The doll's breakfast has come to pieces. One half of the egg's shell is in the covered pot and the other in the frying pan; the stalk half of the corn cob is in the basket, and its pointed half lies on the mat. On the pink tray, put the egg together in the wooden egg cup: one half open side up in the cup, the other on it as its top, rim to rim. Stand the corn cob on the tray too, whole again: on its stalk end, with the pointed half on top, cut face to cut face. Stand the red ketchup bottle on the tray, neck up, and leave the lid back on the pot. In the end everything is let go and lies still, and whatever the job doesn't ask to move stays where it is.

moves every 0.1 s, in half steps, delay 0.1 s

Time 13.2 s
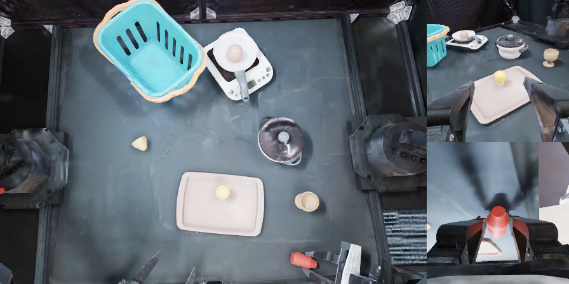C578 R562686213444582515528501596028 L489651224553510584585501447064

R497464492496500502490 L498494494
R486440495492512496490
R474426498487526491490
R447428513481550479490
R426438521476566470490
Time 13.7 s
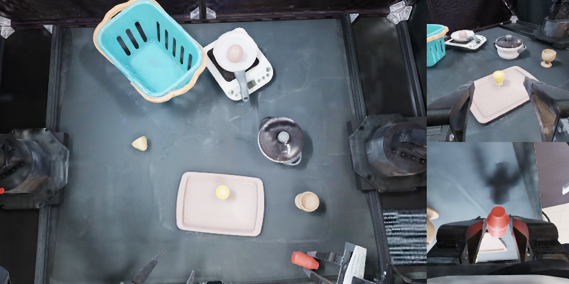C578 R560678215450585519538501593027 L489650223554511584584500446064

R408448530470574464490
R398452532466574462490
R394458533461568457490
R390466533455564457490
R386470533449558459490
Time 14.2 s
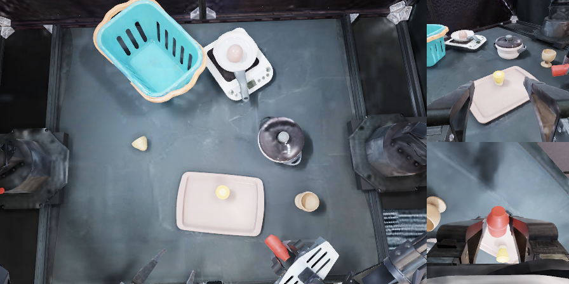C578 R540670224488598517579499561027 L489650223554511584584500446064

R380470532442552462490
R376474532434544468490
R374476534430538471490
R373482536423530477490
R375484536419524483490
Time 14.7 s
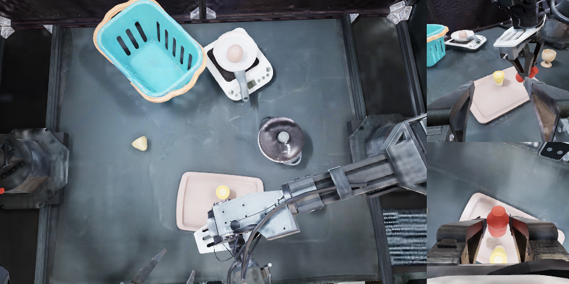C578 R515668234517595474594492532027 L489650223554511584584500446064

R386492529416516491490
R396498525418512497490
R423504515434508502490
R443508506448506503490
R468510496468502504490
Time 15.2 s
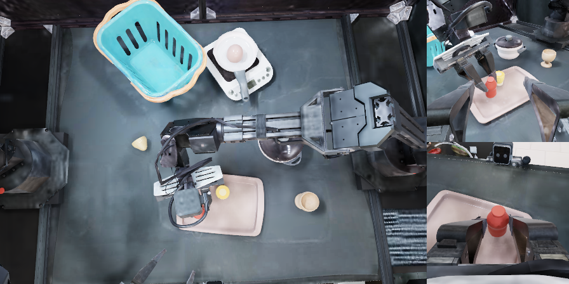C578 R496673242520566427597497524027 L489650223554511584584500446064

R483510491484502505490
R489502491494500506490
R488496493496500506490
R490492493496500506490
R488484493496502506490
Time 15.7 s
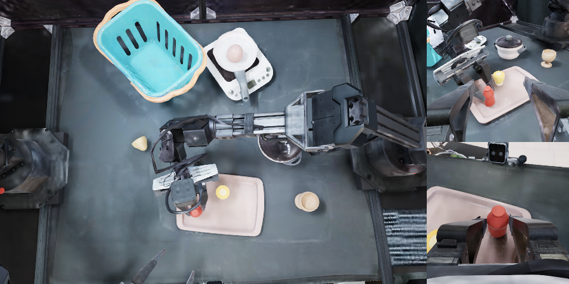C578 R494679242521559422597497524027 L489650223554510584584500446064

R488482493498500506490
R490482493498500506490
R490482493498500506490
R490484493
R490484493
R492484494
R496488496
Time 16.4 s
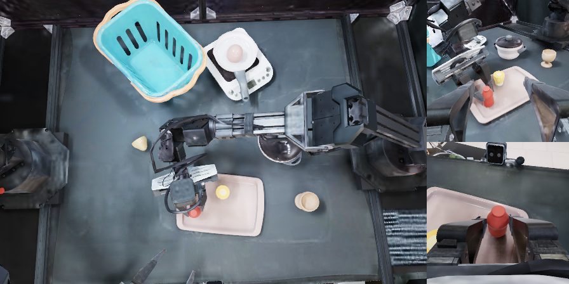C578 R494679241519558421597499523027 L489650223554510584584500446064

R496490498
R498492498
R498492500
R500494500
R500494500
R500494500
R500494500
R500496500
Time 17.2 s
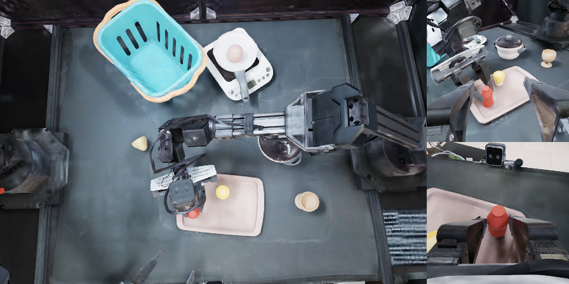C578 R493678241519558421597500523027 L489650223554510584584500446064

hold
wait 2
R502504500496500500490
R504506500492500499490
R506510502490500499490
R506516506490502497490
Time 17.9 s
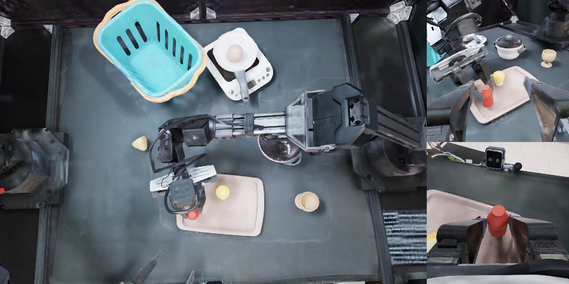C578 R493676240519556420597503524027 L489650223554510584584500446064

R503518508494502496490
R503522510498502494490
R503522510498502494517
R503522508500502494517
R503522510500504494513
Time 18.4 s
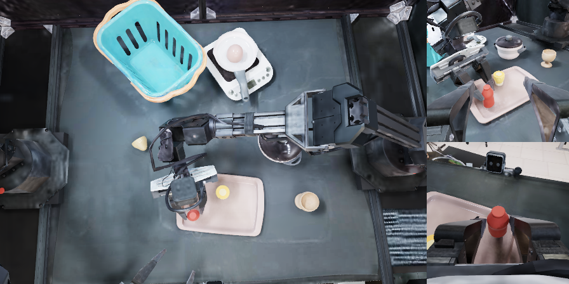C578 R493676240519554418597504525036 L489650223554510584584500446064

R503522510
R503518508
R504514504
R502508502
R502504500
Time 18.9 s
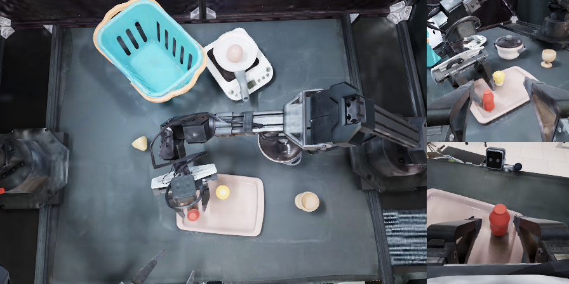C578 R493678241518554418597503523043 L489650223554510584584500446064

R502504498
R498482506500500502500
R491464511500498504500
R497436522504502500507
R500412528510506497507
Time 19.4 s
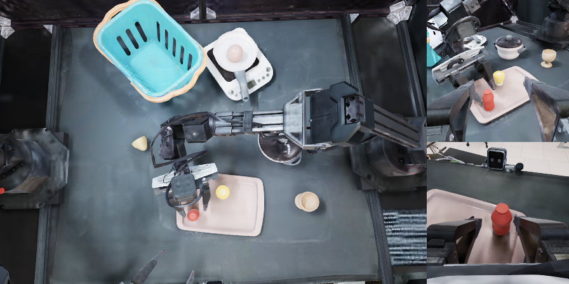C578 R494677242520553418597500524045 L489650223554510584584500446064

R523392515527518486507 L495510518500496502500
R546386499544526477500 L488518533500492506500
R572396478552532471506 L476532563494480508500
R590410464554532471500 L470540590485468509500
R605426455554532475506 L462550620478452507500
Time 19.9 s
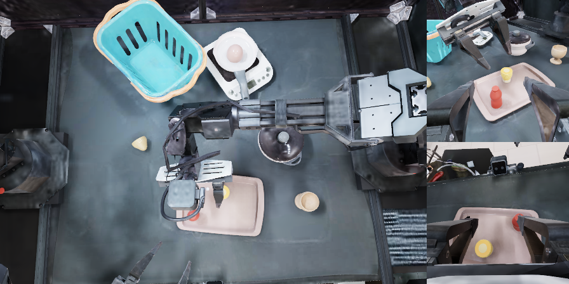C578 R502658244517570430597478501055 L486654228548514587587502451064

R611436455553532479500 L455558635472440506500
R615448455553532485506 L447560639470430504500
R619456451551532489500 L445562635472424502500
R623462450548530499500 L442564629474420500495
R628466448546526507500 L440566622476418500495
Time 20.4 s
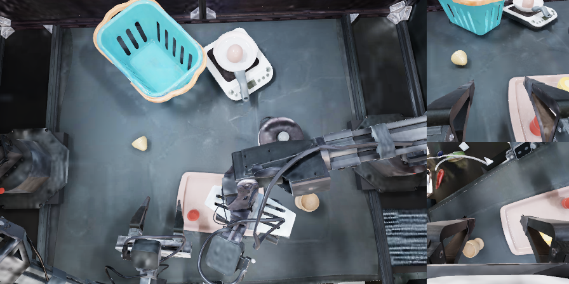C578 R527647234515589458587468462062 L476666255503534594600498497063

R628474446539522515500 L441562610480420501500
R628480446535518518500 L444558601484424501500
R622488448527514522500 L447552583490436503500
R615494451521508523500 L450548569494446506500
R597498460513504521500 L463534546498470504500
